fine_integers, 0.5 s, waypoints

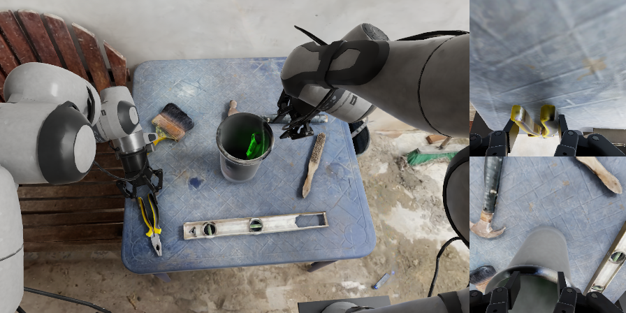R 506 -203 240, 0 34 -94, -96 -26 -9, 46. L 389 188 17, -75 -17 -64, 23 -97 0, 48. Camera 78 -11 1005, 42 -7 -91, -7 -100 5
50591,-20336,23981,-22790,17169,2967,4562,38926,18815,1674,27453,3167,-12821,4809

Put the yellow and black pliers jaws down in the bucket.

51899,-22942,23981,-19198,15374,7703,4466,38935,18838,1673,27395,3247,-12769,717
